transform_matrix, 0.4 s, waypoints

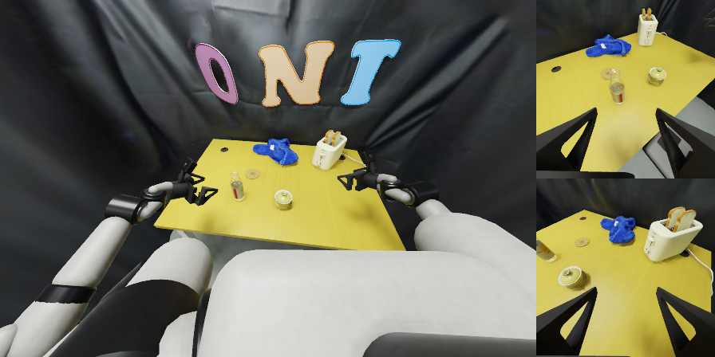R 526 -280 231, 78 36 -50, 42 -91 0, 89. L 448 294 248, 64 -58 -50, -67 -75 0, 89. Base. Camera 62 61 681, 70 0 -72, 1 -100 0
right matrix: 0.457 0.419 0.785 0.526 0.207 -0.908 0.364 -0.280 0.865 -0.004 -0.502 0.231; gripper: 0.089
left matrix: 0.375 -0.667 0.644 0.448 -0.334 -0.745 -0.577 0.294 0.865 0.001 -0.502 0.248; gripper: 0.089
base: 0.000 0.000 0.000

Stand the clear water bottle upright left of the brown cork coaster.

right matrix: 0.457 0.419 0.785 0.526 0.207 -0.908 0.364 -0.280 0.865 -0.004 -0.501 0.231
left matrix: 0.374 -0.665 0.646 0.448 -0.333 -0.746 -0.576 0.294 0.865 0.001 -0.501 0.247
base: 0.020 -0.002 0.000
